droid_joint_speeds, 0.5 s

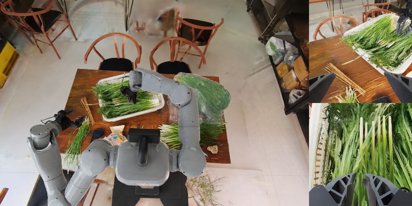R joints -162 92 144 -67 70 21 52, 423 141 148, -11 32 -94, 94 34 0, 16. L joints 139 -60 -168 -128 -28 46 -69, 259 416 252, 76 -28 -59, -37 -93 -3, 79. Camera -148 -41 1213, 47 1 -88, 6 -100 2

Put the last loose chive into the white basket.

[0.18, -0.10, 0.03, -0.05, 0.02, 0.00, 0.17, 0.36, 0.00, 0.00, 0.00, 0.00, 0.00, 0.00, 0.00, 0.00]
